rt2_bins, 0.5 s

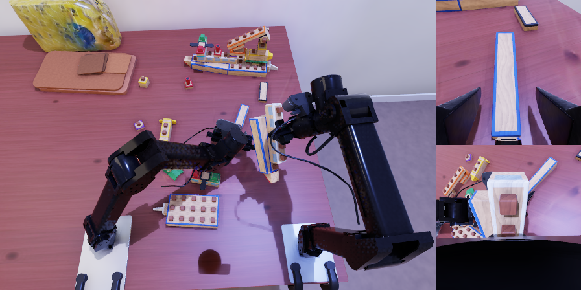R 253 -183 240, 24 52 -82, 49 -79 -36, 31. L 381 -88 36, 81 -27 -51, -31 -95 1, 61. Camera -110 -43 851, 47 2 -88, 4 -100 0

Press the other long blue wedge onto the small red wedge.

0 128 128 128 128 128 128 255 129 128 127 128 128 128 76
